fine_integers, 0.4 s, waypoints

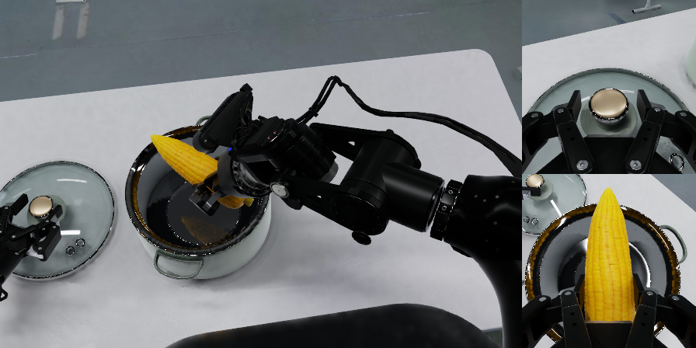R 463 60 186, 37 44 -82, 79 -61 2, 54. L 484 368 59, 87 -34 -37, -36 -93 0, 66. Camera 93 -1 911, 45 -2 -89, -5 -100 0
46344,6026,18625,-24968,-12333,-8032,5424,48424,36804,5881,23977,-4527,16285,6606

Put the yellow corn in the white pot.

46244,6997,18673,-24914,-12281,-8055,1372,48416,36809,5875,23979,-4524,16284,6588
